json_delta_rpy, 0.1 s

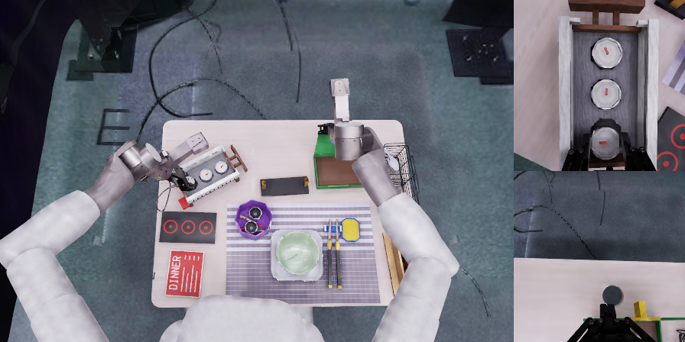R 630 -246 158, 56 1 -83, 3 -100 0, 0. L 493 176 68, 11 -32 -94, -85 -52 8, 37. Camera 74 -17 1281, 35 -1 -94, -1 -100 1

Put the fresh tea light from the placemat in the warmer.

{"left": {"position": {"x": 1.0, "y": 0.3, "z": -1.1}, "rotation": {"roll": 0.0, "pitch": -0.5, "yaw": -0.1}, "grip": 0.00}}
